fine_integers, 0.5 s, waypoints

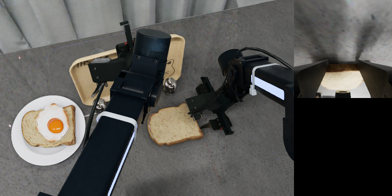R 436 -209 13, -2 47 -88, -100 0 2, 56. L 582 -49 220, 80 2 -60, -60 0 -80, 5. Camera 186 25 839, 39 -12 -91, -29 -96 0
43581,-20926,1310,-19505,19580,5098,5557,58233,-4932,21982,-16726,16539,-8107,480

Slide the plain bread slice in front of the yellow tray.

44118,-14179,1596,-19455,19476,4960,5572,58089,-4999,21538,-16804,16610,-8053,0
